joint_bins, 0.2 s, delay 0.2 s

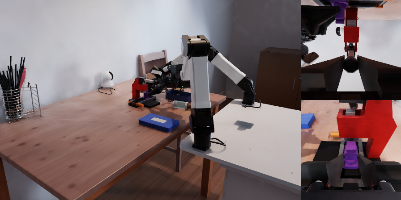R joints 13 144 106 -21 -58 -56, 496 -33 42, 7 90 -43, 100 -7 1, 27. L joints -50 112 54 43 -43 -11, 411 10 132, 97 -8 -21, 8 100 -2, 21. Camera -343 1109 502, 55 -77 -33, -81 -58 1

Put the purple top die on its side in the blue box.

128 127 127 129 128 128 0 128 128 129 126 128 128 45
